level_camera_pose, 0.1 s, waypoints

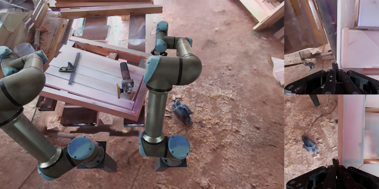R 138 961 871, 0 100 0, -95 0 30, 0. L -760 959 637, -1 100 1, 95 1 -30, 0. Camera 1048, 1 87 50, 100 -1 0
R534740468500600500405500530000 L310740409499600501595501470000

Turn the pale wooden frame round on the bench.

R533741469500600500404500528000 L312741407500600500596500471000
